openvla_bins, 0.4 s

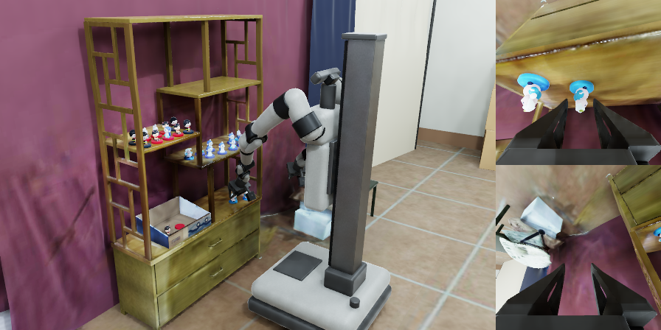R 237 62 2253, -15 58 80, -97 7 -24, 43. L -70 155 2217, -35 69 63, -72 23 -65, 43. Camera 1115, 0 -94 -34

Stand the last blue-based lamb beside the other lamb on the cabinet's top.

128 128 128 128 128 128 126 138 127 120 128 129 127 133
